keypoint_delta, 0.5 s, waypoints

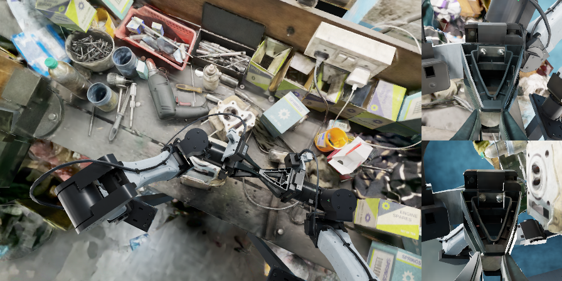R 138 654 31, -92 1 39, -13 94 -32, 17. L 117 655 40, 92 1 -39, -35 -37 -86, 16. Camera 844, 0 98 18, 100 0 0

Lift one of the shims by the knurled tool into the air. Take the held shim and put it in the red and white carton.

R500500499499511497502488505 L500500499493494485507507517
